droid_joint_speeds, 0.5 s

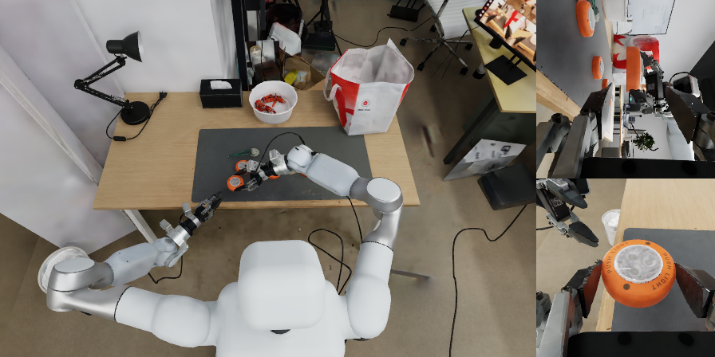R joints 26 67 -77 67 73 -1 -46, 556 142 108, -4 86 -50, 100 5 -1, 67. L joints -33 -17 115 -105 -160 1 50, 495 201 110, 73 -68 0, -1 -2 100, 52. Camera -110 22 1262, 51 -1 -86, -4 -100 -1

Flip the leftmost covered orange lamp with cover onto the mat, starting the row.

[-0.02, -0.02, 0.04, 0.00, -0.04, 0.00, -0.03, 0.44, 0.11, 0.02, -0.13, 0.00, 0.02, 0.01, -0.02, 0.49]
